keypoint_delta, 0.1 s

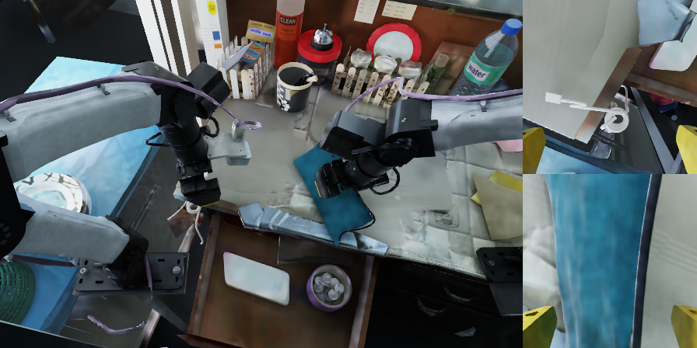R 187 589 361, -13 96 25, 95 4 31, 75. L -98 549 350, 16 99 3, 23 0 -97, 91. Camera 651, 2 84 55, 100 -2 0

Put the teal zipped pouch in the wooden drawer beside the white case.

R495520500501500498491501499 L500500500501500496499500504
